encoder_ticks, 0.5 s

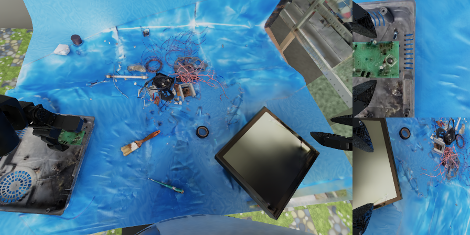R joints 27 -25 -46 -147 33 70 97, 270 -451 291, 53 19 -83, 39 -92 4, 92. L joints -29 66 -59 -90 -18 14 -59, 368 418 19, 0 -1 -100, -99 16 0, 79. Camera 148 42 679, 40 -12 -91, -9 -99 9
2357,1760,1519,378,2419,2843,3149,92,1719,2802,1380,1020,1845,2212,1374,79

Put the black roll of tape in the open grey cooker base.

2357,1760,1519,378,2419,2843,3149,92,1706,2885,1420,843,1895,2300,1304,79
